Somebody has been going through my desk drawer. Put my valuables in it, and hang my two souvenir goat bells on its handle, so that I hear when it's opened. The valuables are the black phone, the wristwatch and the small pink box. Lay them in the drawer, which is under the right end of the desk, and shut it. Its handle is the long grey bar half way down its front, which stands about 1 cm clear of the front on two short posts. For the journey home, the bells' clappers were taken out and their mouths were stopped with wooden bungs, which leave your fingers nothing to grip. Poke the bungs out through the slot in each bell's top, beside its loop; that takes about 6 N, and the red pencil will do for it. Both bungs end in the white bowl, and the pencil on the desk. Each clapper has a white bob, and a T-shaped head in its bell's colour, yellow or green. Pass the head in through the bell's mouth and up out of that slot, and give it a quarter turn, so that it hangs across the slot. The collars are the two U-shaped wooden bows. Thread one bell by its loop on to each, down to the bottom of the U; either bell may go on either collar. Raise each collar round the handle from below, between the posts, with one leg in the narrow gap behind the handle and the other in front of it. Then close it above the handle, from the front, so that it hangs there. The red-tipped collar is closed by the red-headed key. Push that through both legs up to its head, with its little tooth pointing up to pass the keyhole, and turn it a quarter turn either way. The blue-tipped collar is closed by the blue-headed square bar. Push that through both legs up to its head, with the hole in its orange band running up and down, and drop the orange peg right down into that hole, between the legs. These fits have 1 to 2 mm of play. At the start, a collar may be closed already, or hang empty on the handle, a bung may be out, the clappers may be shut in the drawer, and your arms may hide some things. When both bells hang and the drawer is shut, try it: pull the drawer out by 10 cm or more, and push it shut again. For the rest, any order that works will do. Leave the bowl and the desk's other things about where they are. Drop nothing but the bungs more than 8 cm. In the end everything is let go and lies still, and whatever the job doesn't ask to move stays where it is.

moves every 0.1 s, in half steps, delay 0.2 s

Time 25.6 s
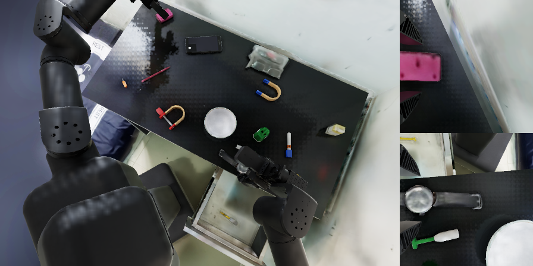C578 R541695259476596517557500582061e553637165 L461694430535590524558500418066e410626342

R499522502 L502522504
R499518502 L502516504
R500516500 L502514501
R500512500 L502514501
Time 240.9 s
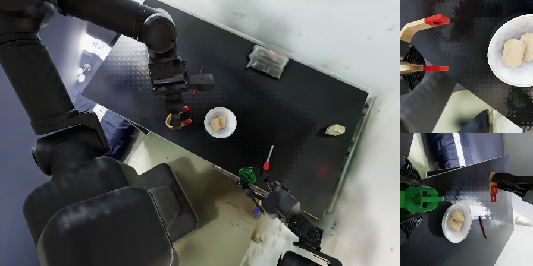C578 R537673253446552566575495566040e538652134 L480676293505589455519455413006e414584333

L535456416448484466494
L543452411446488469494
L549452405446496477494
L549452397446504481494
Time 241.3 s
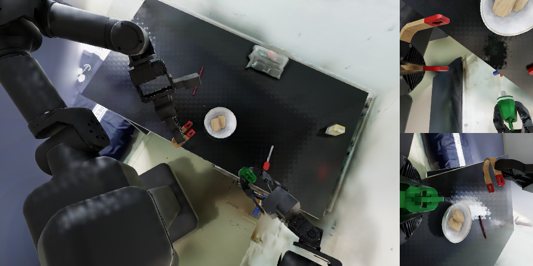C578 R537673253446552566575495566040e538652134 L486667277534562429514422439006e395605335

L554446392447510486494
L557444396451514491494
L563440398455516493494
L566444400461516495494
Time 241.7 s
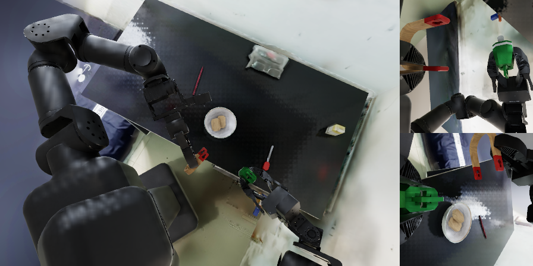C578 R537673253446552566575495566040e538652134 L497657256537528411502404471006e402634337

L576452415471512494494
L583462429479508496494
L570488470489504498494
L551512505
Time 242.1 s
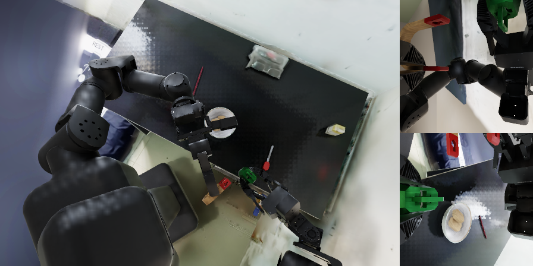C578 R537673253446552566575495566040e538652134 L512647236529503404496400496006e424662330

L528514515
L509504505
hold
hold
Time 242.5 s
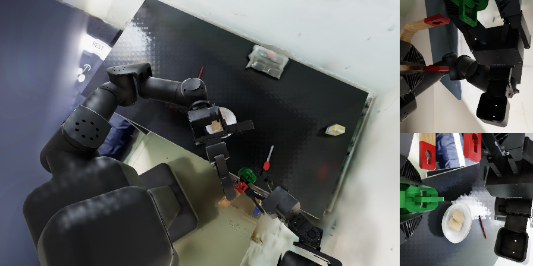C578 R537673253446552566575495566040e538652134 L521647236528500404496400499006e435666326

L507500507
L513498513498500499494
L514496516
L512498515
L510496511
